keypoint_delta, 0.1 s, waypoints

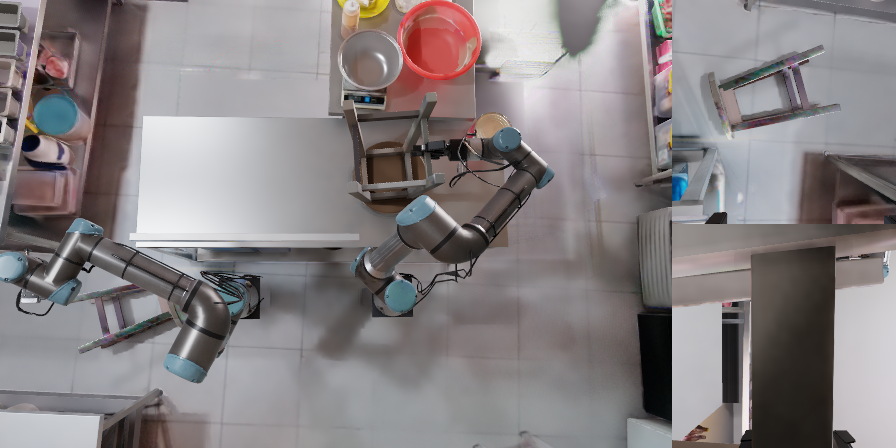R 328 1566 485, -100 8 -1, -8 -100 0, 45. L -813 1519 68, -20 98 -1, -98 -20 -1, 88. Camera 2736, 4 99 15, 100 -4 0

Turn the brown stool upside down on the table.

R509507501499490497502499497 L500501500495499500504500500
